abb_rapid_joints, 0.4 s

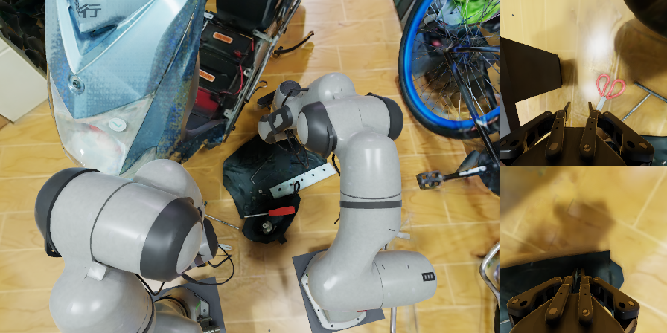R joints -7 60 6 -104 -10 167 -13, 608 -244 26, 8 3 -100, 29 -96 0, 12. L joints -22 24 -12 -169 -44 173 -75, 152 141 131, -33 2 -95, 94 -8 -33, 40. Camera 87 -4 1212, 30 -7 -95, -23 -97 0
T_ROB_R: MoveAbsJ [-7.5,60.4,5.7,-103.5,-9.9,167.2,-13.4], vmax, fine, tool0;
T_ROB_R: g_MoveTo 11.8;
T_ROB_L: MoveAbsJ [-21.8,23.6,-12.3,-168.7,-44.2,172.6,-75.1], vmax, fine, tool0;
T_ROB_L: g_MoveTo 39.9;

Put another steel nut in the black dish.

T_ROB_R: MoveAbsJ [-5.2,49.3,4.7,-117.7,-8.5,169.5,-8.1], vmax, fine, tool0;
T_ROB_R: g_MoveTo 0.0;
T_ROB_L: g_MoveTo 40.3;
